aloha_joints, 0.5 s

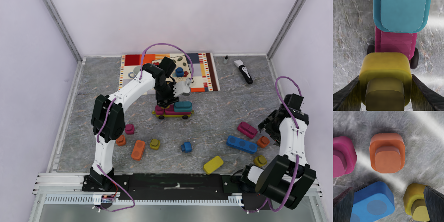R joints -28 67 48 -53 8 23, 186 -412 96, 22 -26 -94, -78 -63 -1, 67. L joints -34 119 107 -63 15 51, 358 42 103, 6 -35 -93, -100 -6 -4, 42. Camera -167 8 951, 49 3 -87, 1 -100 -3
[-0.593, 2.080, 1.869, -1.092, 0.264, 0.886, 0.48, -0.486, 1.166, 0.841, -0.924, 0.139, 0.400, 0.78]

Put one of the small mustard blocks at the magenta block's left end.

[-0.615, 2.084, 1.872, -1.080, 0.266, 0.888, 0.28, -0.504, 1.222, 0.715, -0.739, 0.122, 0.351, 0.67]
